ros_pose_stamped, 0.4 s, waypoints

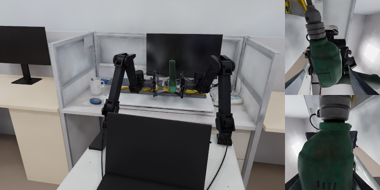R 315 7 130, -2 100 -2, -16 -2 -99, 70. L 333 40 126, 2 -100 7, 12 8 99, 87. Camera -964 -97 593, 90 20 -39, 22 -98 1
right_pose: {position: {x: 0.3148, y: 0.0074, z: 0.1301}, orientation: {x: -0.713, y: 0.049, z: 0.064, w: 0.697}}
right_gripper: {position: 0.0697}
left_pose: {position: {x: 0.3331, y: 0.0398, z: 0.1255}, orientation: {x: 0.679, y: 0.049, z: -0.038, w: 0.732}}
left_gripper: {position: 0.0866}

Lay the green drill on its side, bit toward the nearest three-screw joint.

right_pose: {position: {x: 0.3148, y: 0.0073, z: 0.1300}, orientation: {x: -0.713, y: 0.049, z: 0.064, w: 0.697}}
right_gripper: {position: 0.0282}
left_pose: {position: {x: 0.3368, y: -0.0073, z: 0.1281}, orientation: {x: 0.676, y: 0.057, z: -0.035, w: 0.734}}
left_gripper: {position: 0.0875}
